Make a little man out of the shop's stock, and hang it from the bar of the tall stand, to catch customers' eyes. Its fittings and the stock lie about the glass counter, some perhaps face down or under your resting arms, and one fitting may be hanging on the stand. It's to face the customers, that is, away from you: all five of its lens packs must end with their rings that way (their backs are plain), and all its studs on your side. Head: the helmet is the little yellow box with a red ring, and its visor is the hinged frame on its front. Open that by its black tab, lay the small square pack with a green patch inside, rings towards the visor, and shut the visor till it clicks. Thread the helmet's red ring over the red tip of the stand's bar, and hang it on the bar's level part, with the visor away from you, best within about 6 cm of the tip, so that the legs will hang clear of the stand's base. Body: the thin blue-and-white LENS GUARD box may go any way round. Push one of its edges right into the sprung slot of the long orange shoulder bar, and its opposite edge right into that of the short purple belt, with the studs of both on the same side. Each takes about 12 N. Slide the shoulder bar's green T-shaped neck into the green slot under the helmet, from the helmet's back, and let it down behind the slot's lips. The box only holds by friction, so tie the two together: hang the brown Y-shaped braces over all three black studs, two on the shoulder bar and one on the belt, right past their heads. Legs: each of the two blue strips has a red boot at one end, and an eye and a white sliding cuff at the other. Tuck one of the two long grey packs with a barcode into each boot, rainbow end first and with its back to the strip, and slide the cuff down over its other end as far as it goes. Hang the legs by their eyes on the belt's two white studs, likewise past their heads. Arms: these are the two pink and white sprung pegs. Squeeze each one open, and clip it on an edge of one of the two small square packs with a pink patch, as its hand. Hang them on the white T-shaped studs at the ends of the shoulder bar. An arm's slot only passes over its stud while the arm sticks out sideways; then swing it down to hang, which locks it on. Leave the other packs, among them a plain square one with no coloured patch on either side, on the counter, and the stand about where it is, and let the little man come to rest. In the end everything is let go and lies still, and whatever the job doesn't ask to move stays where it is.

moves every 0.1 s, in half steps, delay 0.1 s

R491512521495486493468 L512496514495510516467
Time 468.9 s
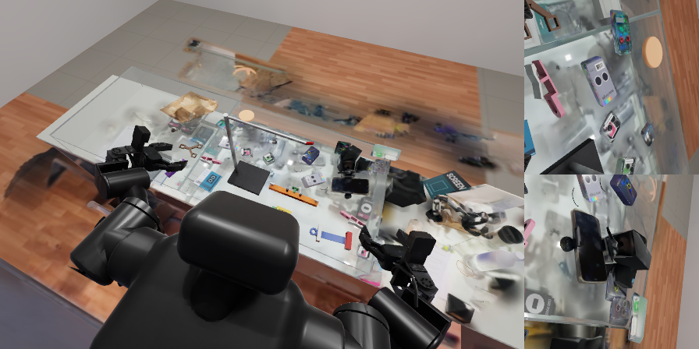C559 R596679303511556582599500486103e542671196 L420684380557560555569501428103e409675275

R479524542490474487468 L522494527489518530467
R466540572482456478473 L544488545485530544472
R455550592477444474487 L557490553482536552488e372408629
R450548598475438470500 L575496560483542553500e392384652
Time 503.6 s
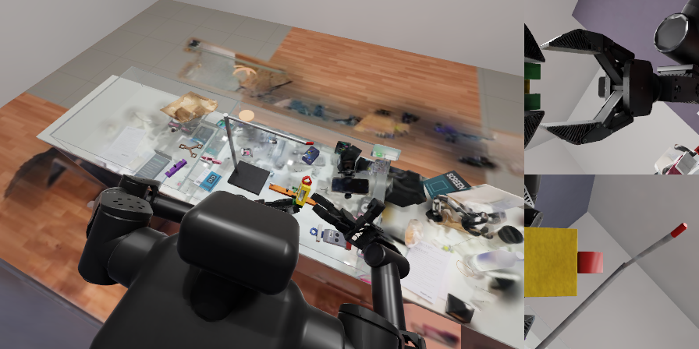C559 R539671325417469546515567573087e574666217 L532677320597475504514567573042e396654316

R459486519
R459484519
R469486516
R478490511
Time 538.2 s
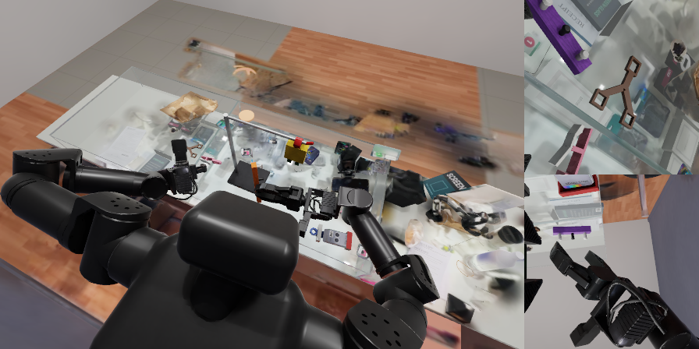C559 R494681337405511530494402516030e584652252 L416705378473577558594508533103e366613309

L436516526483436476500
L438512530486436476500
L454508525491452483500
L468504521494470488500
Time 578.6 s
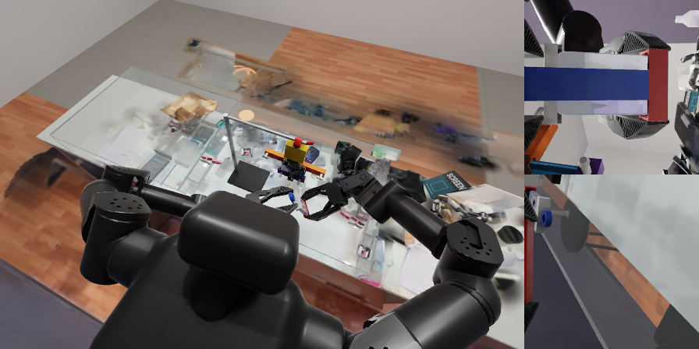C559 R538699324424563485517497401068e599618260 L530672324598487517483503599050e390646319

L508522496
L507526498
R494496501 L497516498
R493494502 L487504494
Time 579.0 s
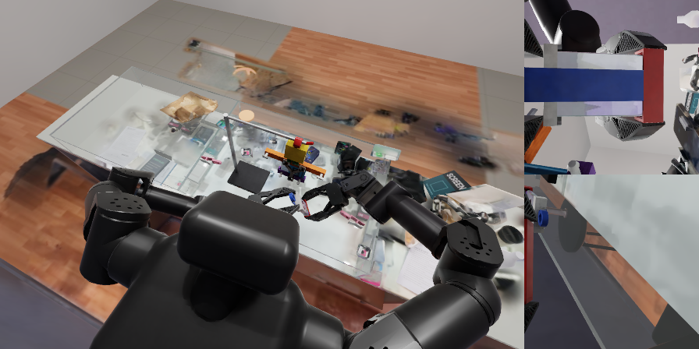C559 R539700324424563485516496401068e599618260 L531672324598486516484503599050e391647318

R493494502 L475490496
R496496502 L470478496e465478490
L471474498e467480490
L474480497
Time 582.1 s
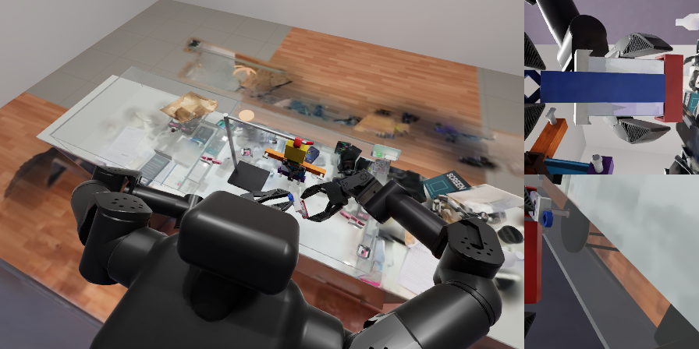C559 R538698324424563485516497401083e600617259 L524668323598488517484503599028e385642317

R532478505 L500494500
R544468509 L500494500
R537474511 L500494500
R525482507 L500494500
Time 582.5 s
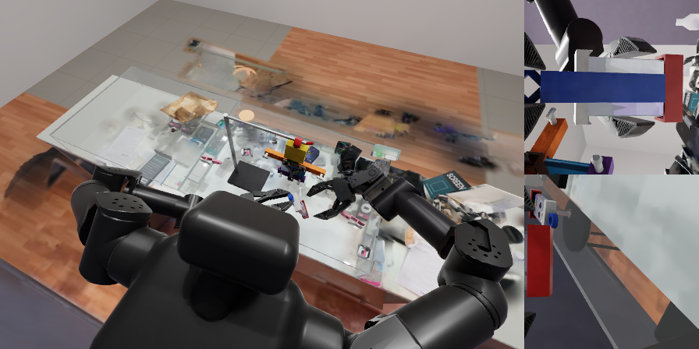C559 R545693326424563485516497401083e600616259 L524668323598488517484504599028e384642317

R512492502 L491504518495478509490
R506498502 L483516535488456521490
L475522534480444528490
L472522539476438530490
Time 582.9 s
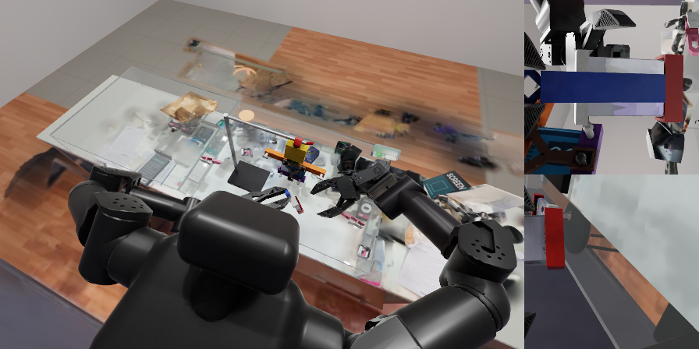C559 R546692326424563486516497401083e601615258 L520673331589505545454506589029e385643316

L475518534478440528490
L481514533480440528490
L487514536479440527490
L493508538481444523490e612576497
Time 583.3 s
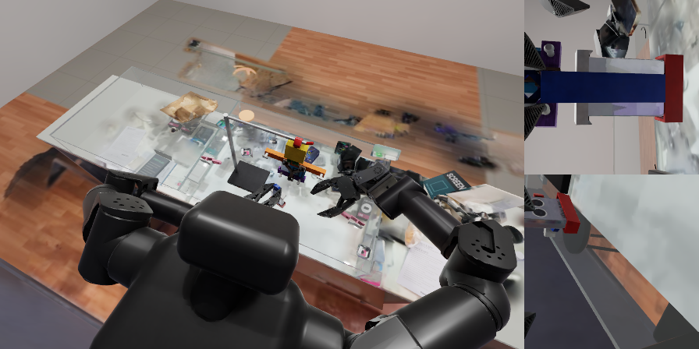C559 R546692326424563485516497401083e601615259 L512681340553534578417502556028e394651317

L513498538491468511490e575546496
Re498490509 L527498534496490499490
Re498490509 L513500523
L504494511
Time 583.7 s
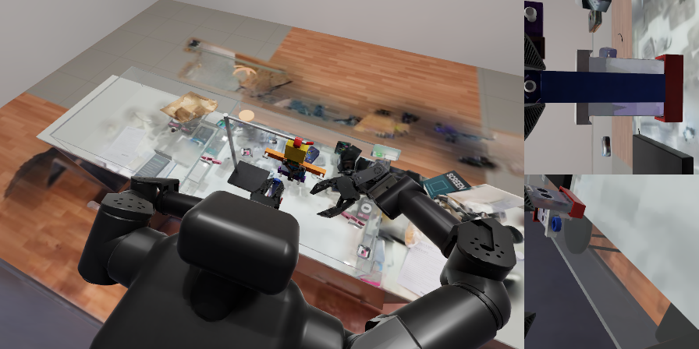C559 R546692326423563485516496401083e600614259 L514681347540540583410500543029e406658317

L503496502
L503496502
hold
hold
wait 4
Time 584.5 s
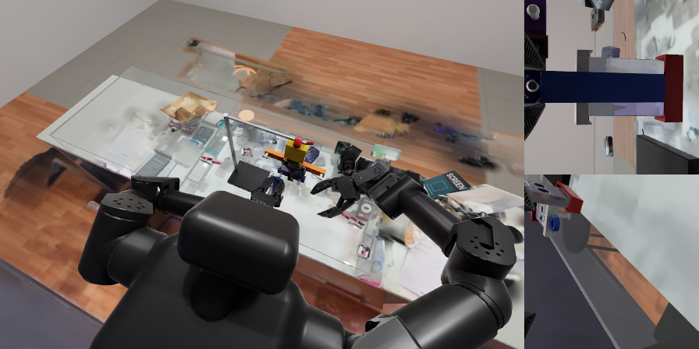C559 R546692326424563485516496401083e600614259 L515681347540540583410500543028e406658317

L502502501503502500490
L503502505
L501504508504500498490
L501504508505500497490
L501508508
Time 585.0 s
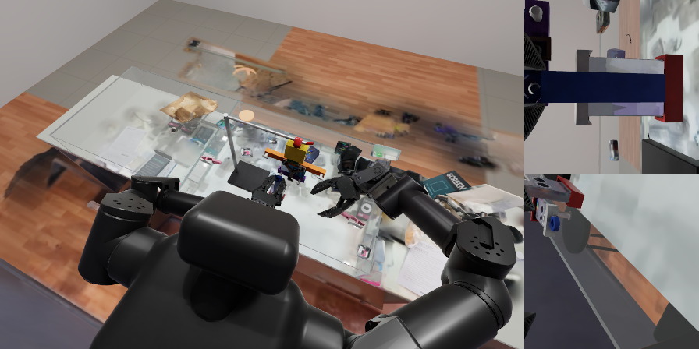C559 R546692326424563485516496401083e600614259 L516680349542536584410500545028e406658317

L501508511
L505502517
L507498521
L508498519e504506495
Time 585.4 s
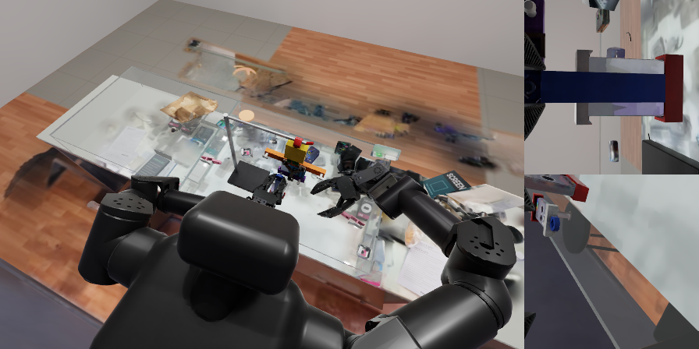C559 R546692326424563485516496401083e600614259 L517681352541536583410500545028e406658317

L508500519e505506494
L506504512
L505504509
L503504505
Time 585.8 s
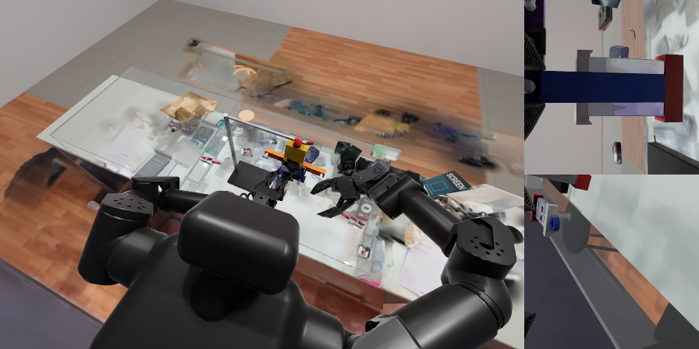C559 R546692326424563485516496401083e600614259 L518682355541536584410500544028e407658317

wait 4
L500500500
L500502500
L498502499500500500514
L498502499500500500508
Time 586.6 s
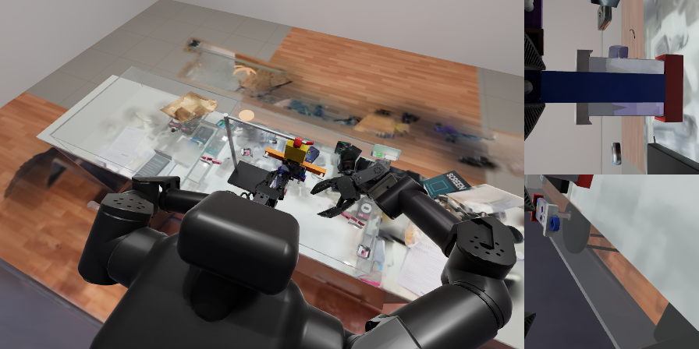C559 R546692326424563485516496401083e600614259 L519682355541536584410500544029e408658317

L500502497500500500506
L498504496
L498504496
L500504497
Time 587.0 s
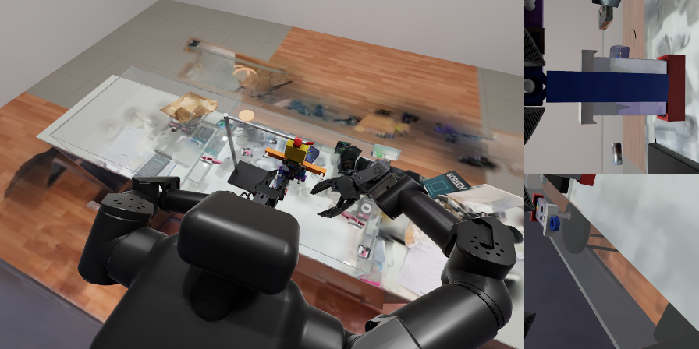C559 R546692326424563485516496401083e600614259 L519682355541536584410500544035e407658317

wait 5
L495500491
L491498483
L483494466
L476494453
L458512459496516512540
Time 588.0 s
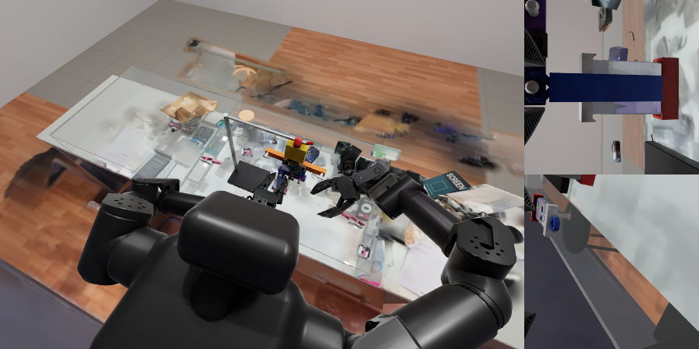C559 R546692326424563485516496401083e600614259 L516681349541535584410500544035e403656317

L441530474490530523540
L412542502490542533538
L402548514489552540520
L388544529492550545510
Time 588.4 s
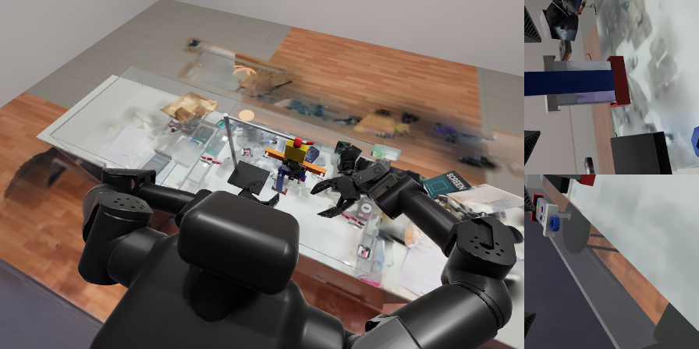C559 R546692326424563485516496401083e600614259 L503692343556555562431490572080e387641318

L390538530491550544500
L391532528489550543500
L388530531492548542500
L392528529492548542500
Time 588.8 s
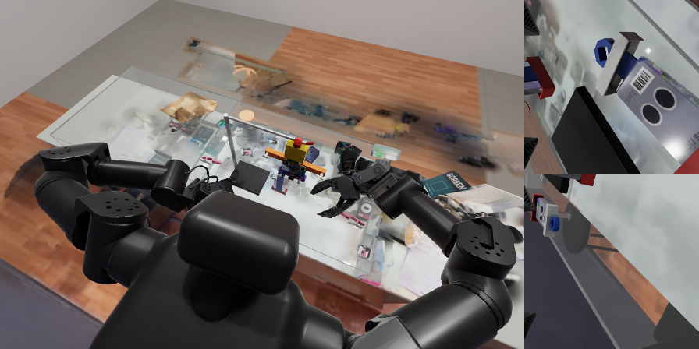C559 R546692326424563485516496401083e600614259 L481702344554578531471483594083e373620317

L395528524488548544500
L400524520486550543500
L410522513487546538500
L442516505490528525500
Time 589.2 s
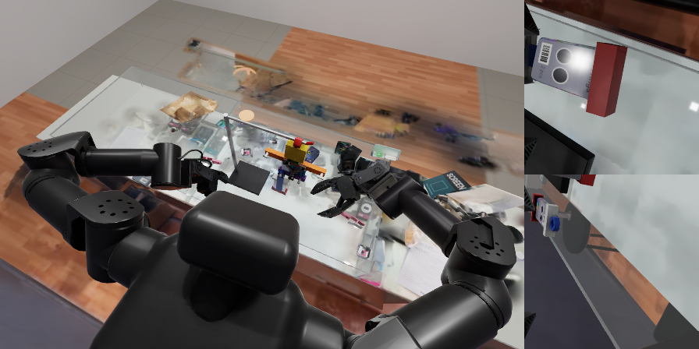C559 R546692326424563485516496401083e600614259 L460708346533594505513491599084e372615317

L456514501491522521500
L446516501490530525500
L467510499493518515500
L494502501
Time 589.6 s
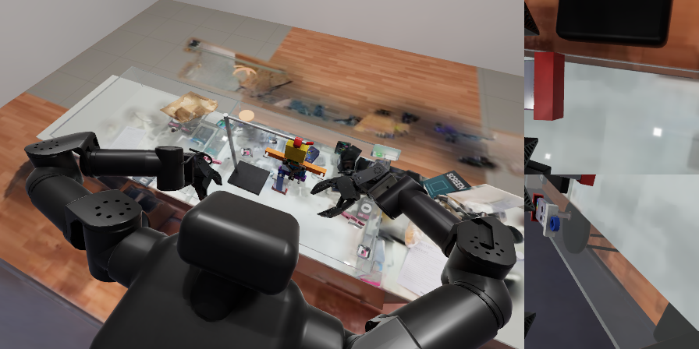C559 R546692326424563485516496401083e600614259 L451711345519598494529500596084e373616318

hold
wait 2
L503514500
L507530498
L508542496
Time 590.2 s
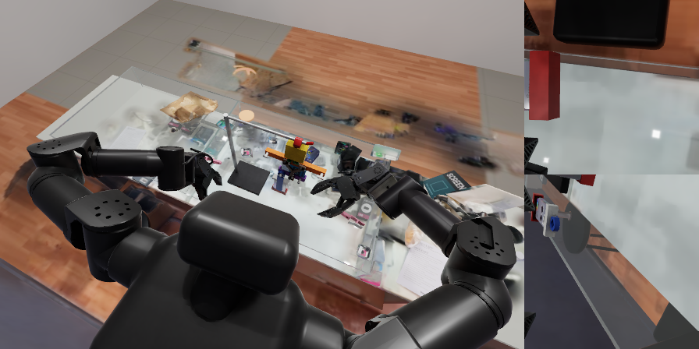C559 R546692326424563485516496401083e600614259 L452714346520598495529499596084e374617319

L508546493
L505538494
L505528494
L502516497
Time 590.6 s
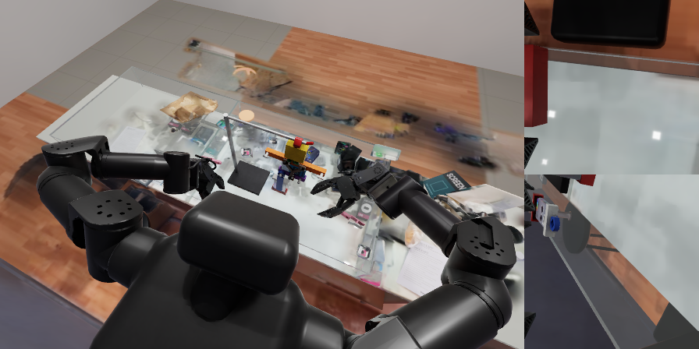C559 R546692326424563485516496401083e600614259 L453721345520598494529500596084e376620321

L501508498
L500504500500500500460
L500504500500500500460
L498502499500500500460
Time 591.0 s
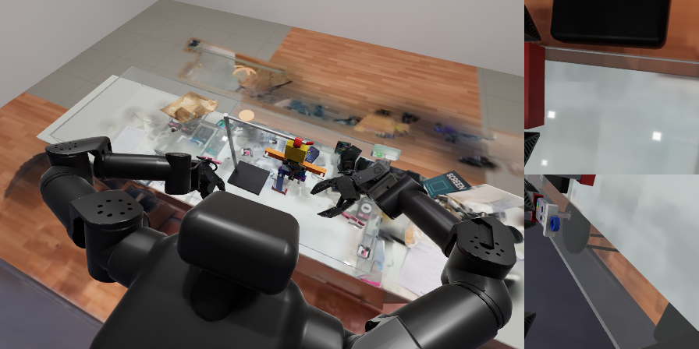C559 R546692326424563485516496401083e600614259 L454722345520598494529500596068e377621321

L498502499500500500460
L498502499500500500460
L498502499500500500460
hold
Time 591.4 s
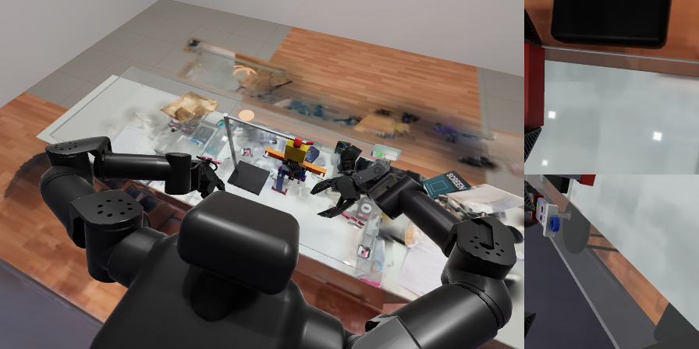C559 R546692326424563485516496401083e601614258 L454722345520598494529500596068e376621321

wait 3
R489488494504508521468 L498484499
R477476490507518539468 L498466499
R477474481504528549475 L526438500495502483490
R467464481506530556491 L552424498491504467490
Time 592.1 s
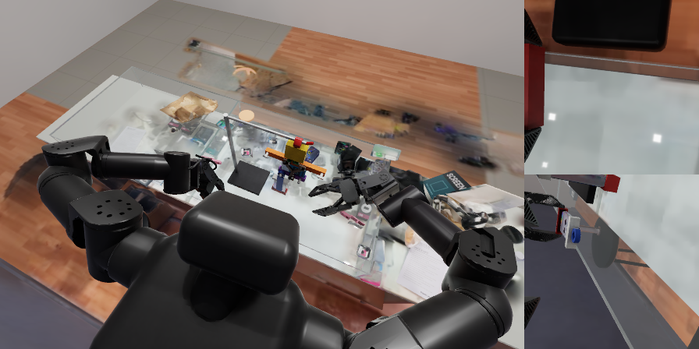C559 R542686325410543498504504400053e602619253 L456716343524596490530502595068e375618320

R461458482507530559500 L577422500484506449490
R455454482507530559500 L595426493477506439490
R447446486507530559500 L591430491477504436490
R443438488507530559500 L594430485477504436490
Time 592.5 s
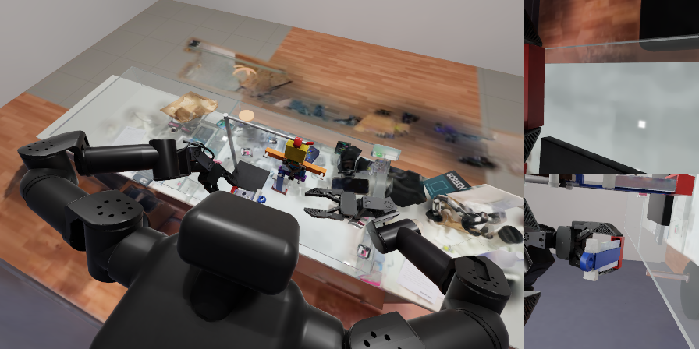C559 R533674324402500522479507403052e602629243 L477699340562574475537501593068e372615317

R437436493506526556500 L582436483479504443490
R436436497505524552500 L579442478481504447490
R441456504502514530500 L542472485490502471490
R451480507500502510500e489520501 L509500495497500495490
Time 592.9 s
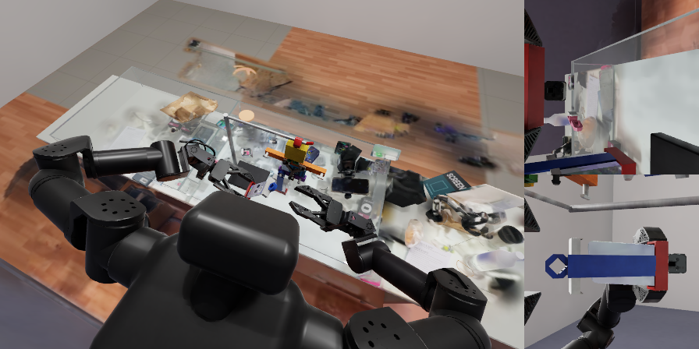C559 R521662324413468537461501408052e599637240 L492687337583545466539498592068e373619317

R475490509e494510501
R492494504
hold
hold
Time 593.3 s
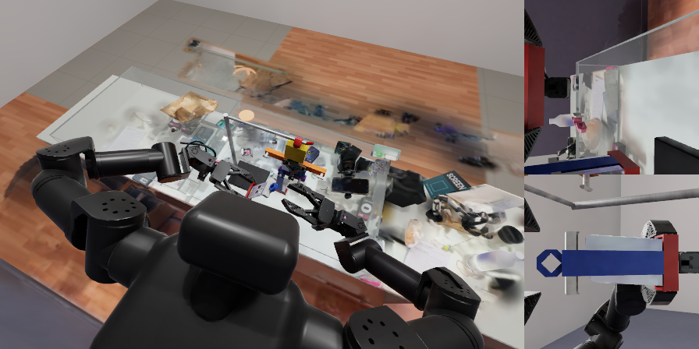C559 R518661326413467536461501408052e598639240 L492687337583545466539498592068e373620318

R482496506
R466490511499502502500
R452482515
R449480519
R460496515
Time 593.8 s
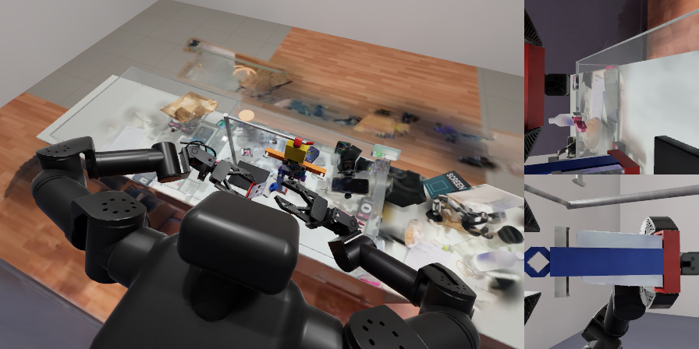C559 R510659329413467538460500408052e597640243 L492687337583545466539498592068e373620318

R471512510
R480524509
R481526508
R484522508
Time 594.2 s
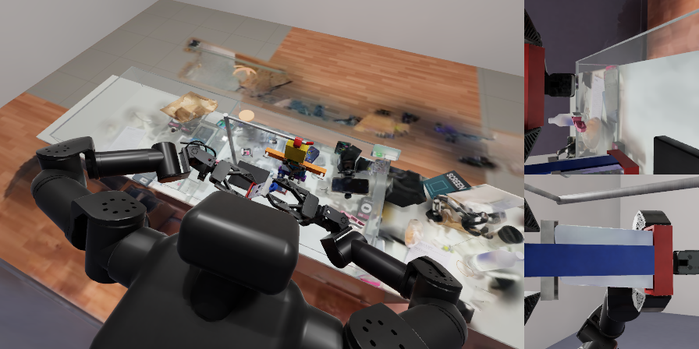C559 R505662331413467537460501408052e594643246 L492687337583545466539498592068e373620318

R488518506
R489518504 L501498498
R486520502 L504496495
R495512496 L505492494
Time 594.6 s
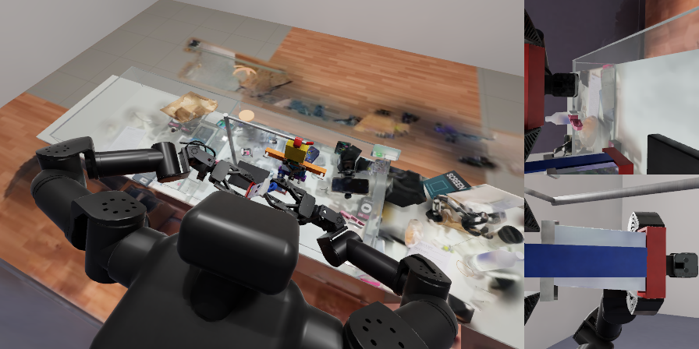C559 R503664332414466538460501409052e592645248 L491689338582546467538499592068e373620318

R503502492 L509490492
R516492487 L509488492
R527486486 L507490495
R527484488 L503496500
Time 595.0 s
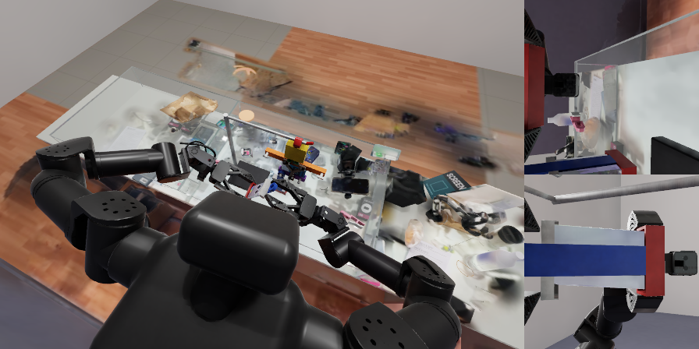C559 R506662330413467537460500408052e594643246 L491687337583545466539498592068e373620318

R519486492
R509492495498500499460
R504498498498500499460
R500500500500500500460
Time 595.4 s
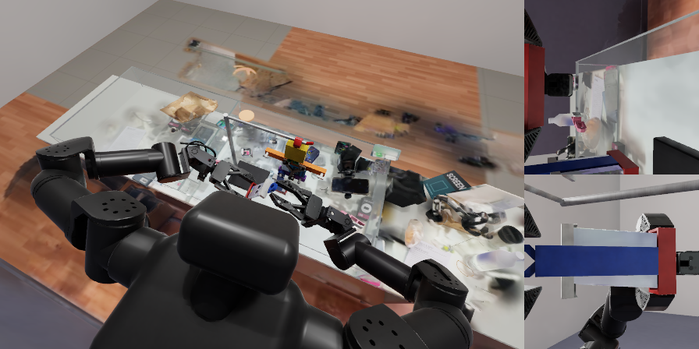C559 R509660329413467538460500408029e596641244 L492687337583545466539498592068e373620318

R500502500500500500473
R500502500500500500473
R498502499500500500473
L500500500500502500516
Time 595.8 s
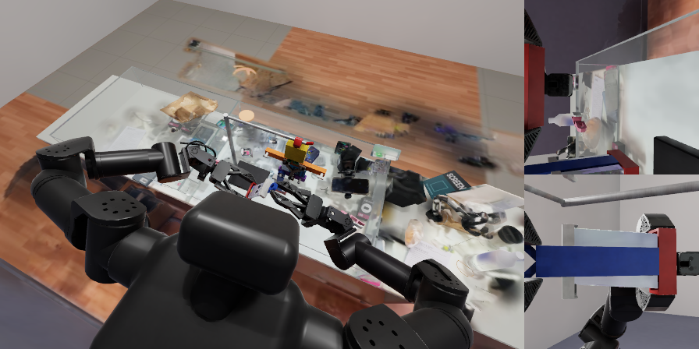C559 R509660329413467538460500408029e596641244 L492687337583545466539498592068e373620318

L500500500500500500516
L500498500500500500514
L497500500500500500506
L488496503
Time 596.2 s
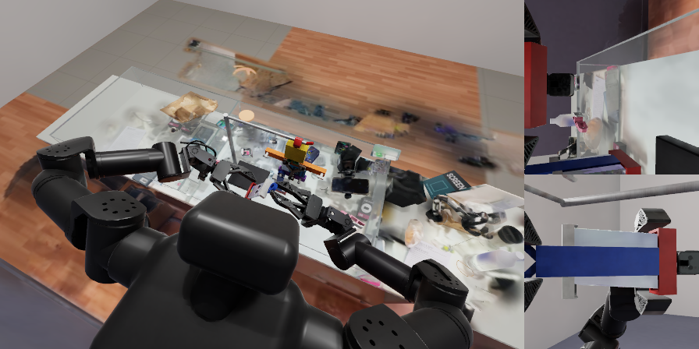C559 R508661329413467538460500408029e596641244 L492687337583544465540498592083e373619317

L479494507
L459484519
L443476526
L419496553504494514466
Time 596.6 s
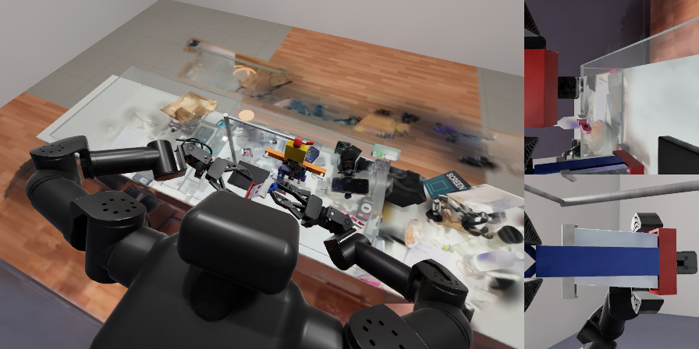C559 R508661329413467538460500408029e596641244 L486683339583544464540498591083e371617316

L404520572509492527466
R506500499508524503490 L399534588511490534474
R512502497513548506490 L403536594513490536491
R526520474500560510490 L407542597513490536500
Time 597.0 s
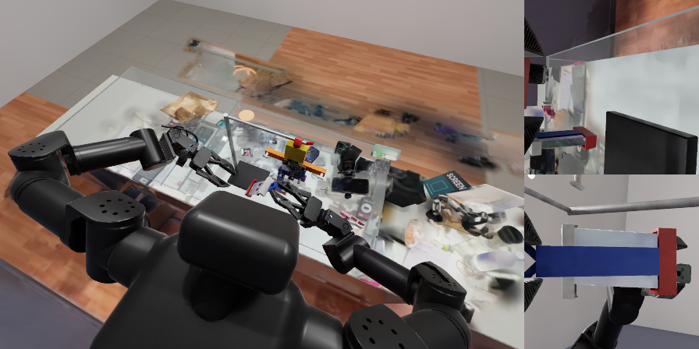C559 R509660329422464550444505417029e595643240 L466689355572563472536501593050e369612314

R534526463490564513490 L412546598512490533500
R525520469490540510490 L452528557506494518500
R527524473479540507490 L457528558506494518500
R540530475468558505490 L437546583509494527500
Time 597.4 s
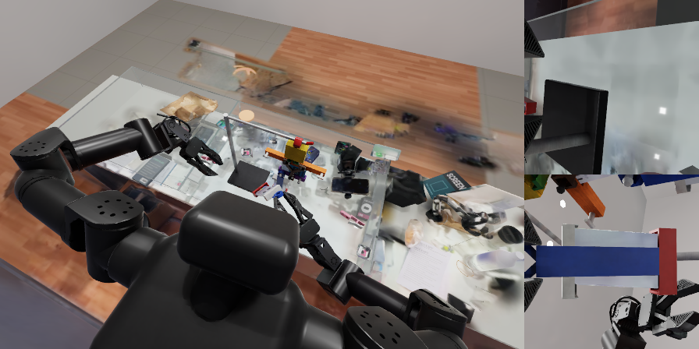C559 R516665325449466579417495444029e595647226 L452697370560577479531501595050e371614317

R537536476461562505490 L428552604510492529500
R532532489458558502490e495500442 L435550604510492526500
R525526507456556498490e488512470 L445544589508494522500
R522524520454556497490 L456536572506494518500e539536528
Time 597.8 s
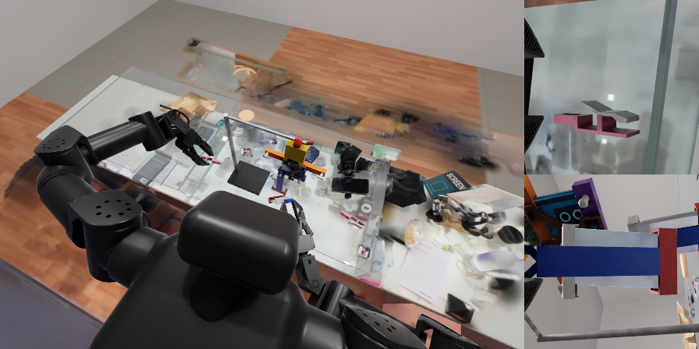C559 R524675323491496600401486491029e593648218 L438707390545588488526500596050e377619322

R514516534458554495490 L477520538503496510500e523524513
R511512544459554493490 L495512506
R511506557463548491490 L497508498
R510500564468542492490 L496504499
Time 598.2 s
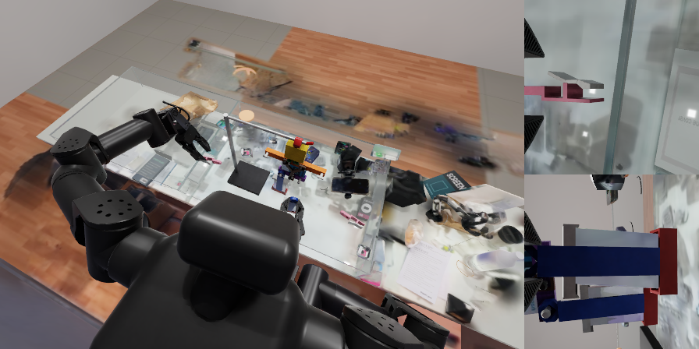C559 R528683330531529590406497534029e584658227 L436709395542590490525499597050e381622325

R517492559485524496490e440538557 L497504498
R516484551500506500490e472516516 L496502499
R517500521 L496502499
R507500508 L496504499
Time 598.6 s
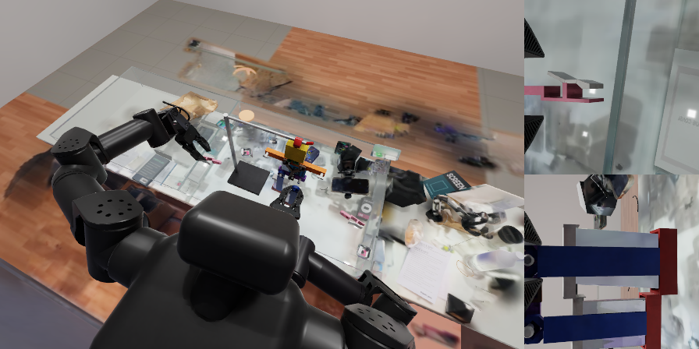C559 R531682339541534584410501544029e575664236 L436709395542590490525499597050e381622325

L496504499
L496504499
L496502499
L496502499
L497502498
L497502498
L496502499
L496502499
L496502499
L496502499
L496502499
L496502499
L496502499
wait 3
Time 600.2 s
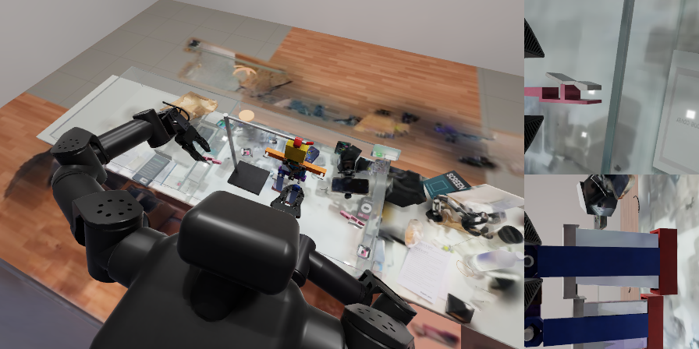C559 R531682339541534584410501543029e575664237 L435709395542590490525500597050e381623325

hold
R503498505501502498490 L508520499
R505498509 L518542496500500503500
R508496516 L523550490
R509496520503502500490e488508498 L523546490
R509496520e485510496 L515528494
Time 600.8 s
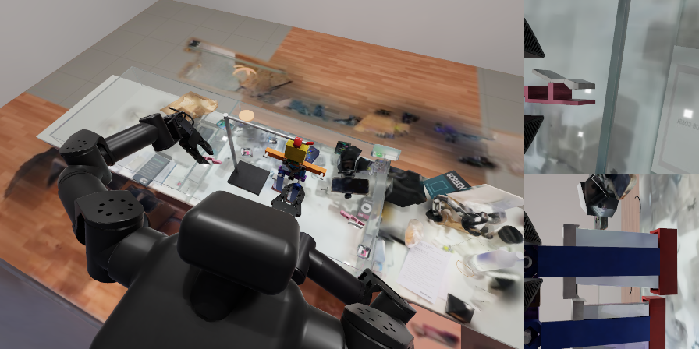C559 R533681342542533584410501544029e575665237 L438717394540591490524499597050e383625326

R509500517 L509514495
R511500519 L506506499500500500460
R509498517 L503506500500500500460
R508498516 L503504500498500499460
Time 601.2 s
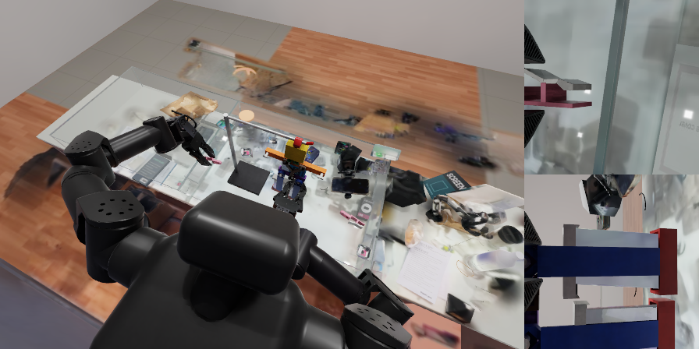C559 R535682345543533584411501545029e573665237 L439719394540591491525499597023e384626326

R504498514 L501504498498500499477
R504498508e491506495 L502504497500500500481e501490506
R500498503e492506494 L501504496500500500481e501490506
L501504496499502502481
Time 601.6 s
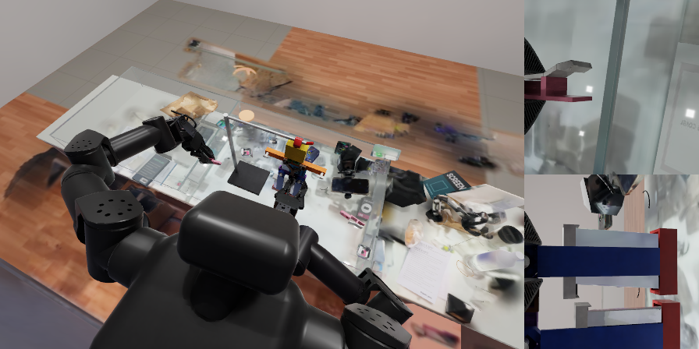C559 R536682347543533584411501545029e573666238 L439719394541591491524499597020e384625327

L501504496
L501504496
L500504497
L500504497
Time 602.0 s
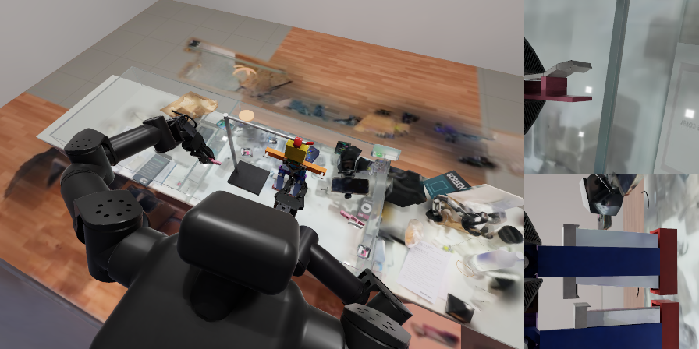C559 R535682347543533584411501545029e573666237 L439719394541591490525499597020e384624327

L501504496
L501504496
L500504497
L500504497
L501504496
L501504496
L500504497
L500504497
L501504496
L501504496
L500504497
L500504497
L501504496
L501504496
L500504497
L500504497
L501504496
L501504496
R500502500 L500486497
R500504500 L500470497
R500504500500500500514 L509456479498498499490
R500502500498500499509 L521452458495496496490
R500502500498500499507 L537466422492494494490
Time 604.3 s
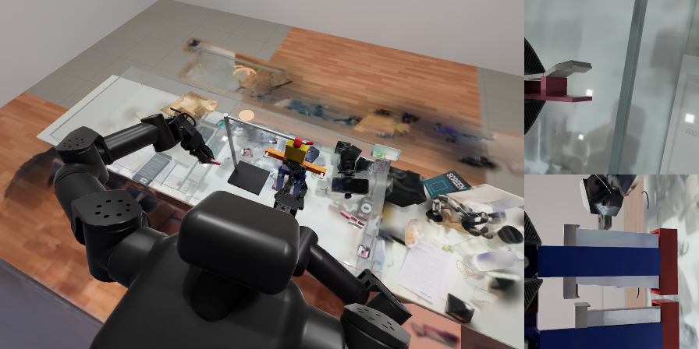C559 R535682347543533584411501545036e572666237 L441712389541590488523502597020e380621324

L547480399488492493490
R496500492e493506487 L558478388485494493490
R491498483e491508480 L568470398487492494490
R482498465 L581458411489494494490
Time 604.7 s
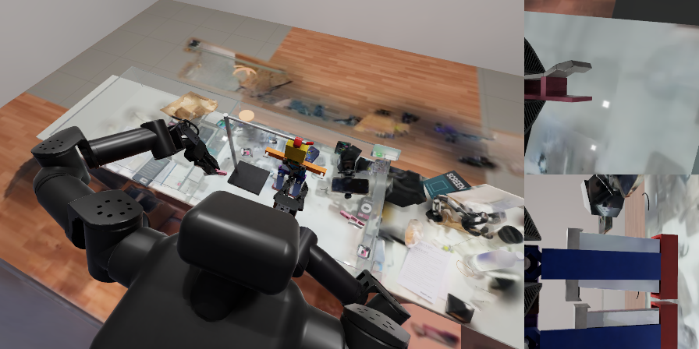C559 R534682345543533584411502545037e572667235 L453707368546587483516510598020e375617320

R479494453 L587452419491496493490
R512514440495506522529 L596446431492496491490
R548530433494514543529 L601448434492496491490
R584542429489522555521e540472391 L611452437495498491490
